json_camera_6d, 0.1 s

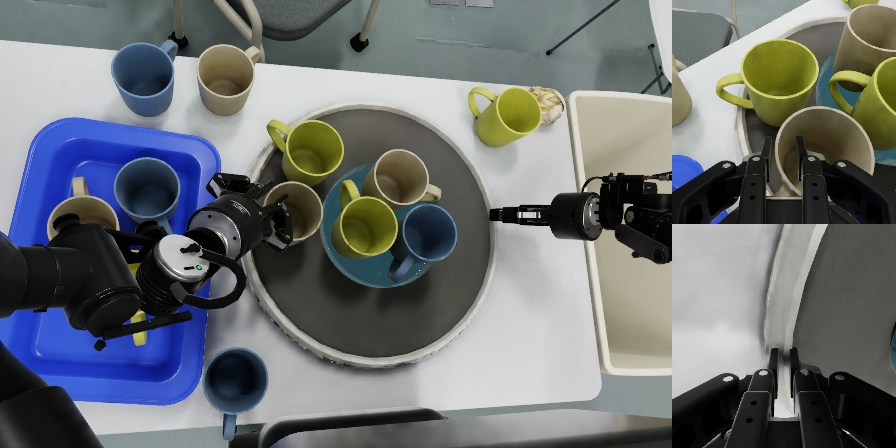R 288 -17 961, -62 -3 78, -78 0 -62, 11. L -90 -41 779, 30 -34 89, 74 67 1, 25. Camera 874, 24 -21 -95
{"right": {"position": [0.288, -0.017, 0.961], "rotation": [-0.023, 0.999, 0.022, -0.783, -0.004, -0.623], "gripper": 0.011}, "left": {"position": [-0.090, -0.041, 0.779], "rotation": [0.597, -0.663, -0.452, 0.745, 0.667, 0.005], "gripper": 0.025}}

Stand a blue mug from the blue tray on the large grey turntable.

{"right": {"position": [0.288, -0.017, 0.961], "rotation": [-0.023, 0.999, 0.022, -0.782, -0.004, -0.623], "gripper": 0.009}, "left": {"position": [-0.084, -0.047, 0.757], "rotation": [0.617, -0.649, -0.446, 0.730, 0.683, 0.016], "gripper": 0.026}}
